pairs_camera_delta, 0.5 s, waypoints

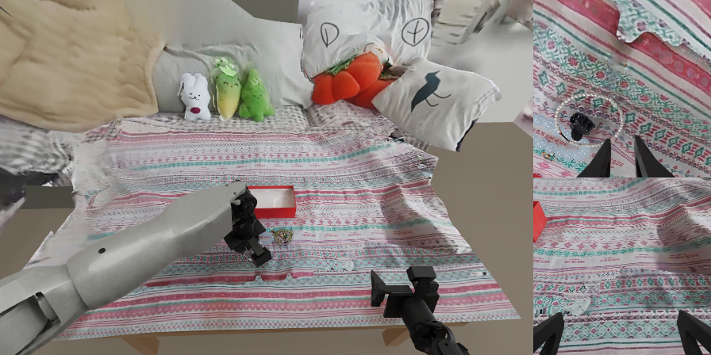R 303 236 635, -1 -41 91, 100 1 1, 89. L -62 200 738, -1 72 70, -83 39 -41, 18. Base. Camera 720, 1 -71 -70

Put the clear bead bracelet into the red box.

R: grip=-1 | L: position x=+1 y=+5 z=+6 rotation rx=+0.3 ry=+1.2 rz=+0.9 grip=-1 | base forward=+0 left=+0 turn_left=+0.0
